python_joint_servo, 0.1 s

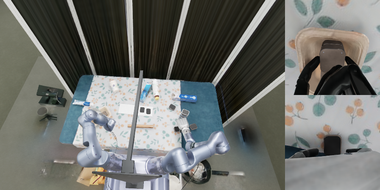R joints 28 -68 2 -107 -53 57 -46, 338 -315 63, -4 20 -98, 98 20 1, 56, tips -15 86 129, -25 132 142, -30 80 93, -38 85 71, -52 85 59. L joints -65 -93 -6 -80 -32 84 56, 381 389 39, 10 -10 -99, 72 70 0, 48, tips 23 88 123, 42 129 137, 34 78 80, 43 82 63, 56 84 49. Camera -140 -34 1329, 52 3 -86, 7 -100 1
right.servo_j([0.496, -1.187, 0.038, -1.861, -0.923, 0.990, -0.794])
right.gripper.move(0.056)
right.move_thumb(-0.015, 0.086, 0.129)
right.move_index(-0.025, 0.132, 0.142)
right.move_middle(-0.030, 0.080, 0.093)
right.move_ring(-0.038, 0.085, 0.071)
right.move_little(-0.052, 0.085, 0.059)
left.servo_j([-1.128, -1.619, -0.098, -1.388, -0.561, 1.464, 0.983])
left.gripper.move(0.048)
left.move_thumb(0.023, 0.088, 0.123)
left.move_index(0.042, 0.129, 0.137)
left.move_middle(0.034, 0.078, 0.080)
left.move_ring(0.043, 0.082, 0.063)
left.move_little(0.056, 0.084, 0.049)

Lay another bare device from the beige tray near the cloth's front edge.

right.gripper.move(0.062)
right.move_index(-0.025, 0.131, 0.142)
left.servo_j([-1.128, -1.621, -0.098, -1.388, -0.560, 1.467, 0.982])
left.gripper.move(0.034)
left.move_thumb(0.023, 0.089, 0.122)
